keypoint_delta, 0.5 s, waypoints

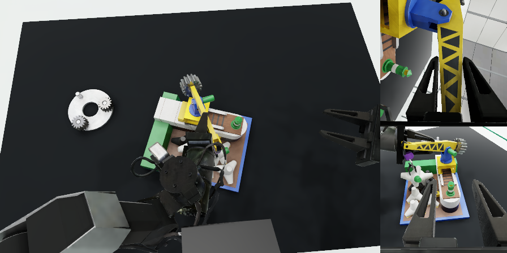R 258 409 137, -93 12 36, 36 -1 93, 36. L 34 481 165, 16 28 95, -13 -95 30, 24. Camera 677, 0 95 30, 100 0 0

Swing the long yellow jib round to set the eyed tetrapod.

R500500500502500504499500496 L499498499495478506502519494
